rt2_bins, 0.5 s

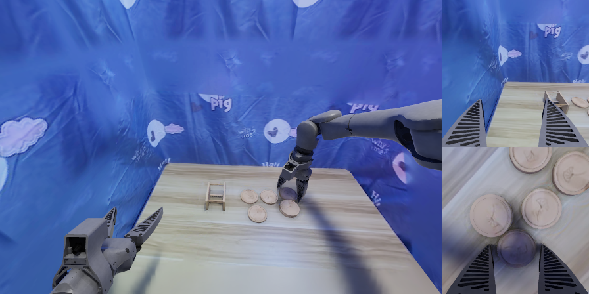R 589 -285 18, 0 0 -100, 77 64 0, 95. L 350 258 226, 94 0 -35, 0 -100 -1, 119. Base. Camera 50 26 660, 81 0 -58, 0 -100 0

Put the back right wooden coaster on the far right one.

0 128 130 128 127 128 128 112 128 128 128 128 128 128 3 128 128 128
